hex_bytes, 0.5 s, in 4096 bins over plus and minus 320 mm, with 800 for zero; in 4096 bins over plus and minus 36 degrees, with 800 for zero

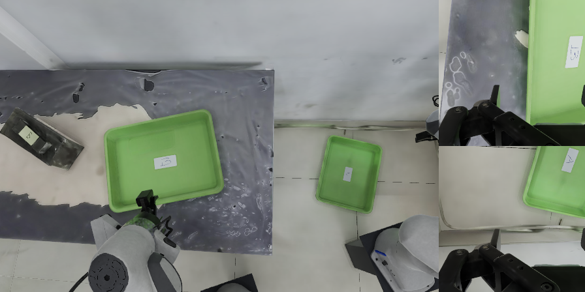R 688 1333 353, -13 99 4, -99 -13 0, 88. L -260 844 45, -6 94 34, -17 -35 92, 88. Camera 999, -11 96 26, 99 12 0

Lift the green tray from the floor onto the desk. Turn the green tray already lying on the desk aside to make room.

A047E9B096AD80D9DB0007FE7FA805800800800000
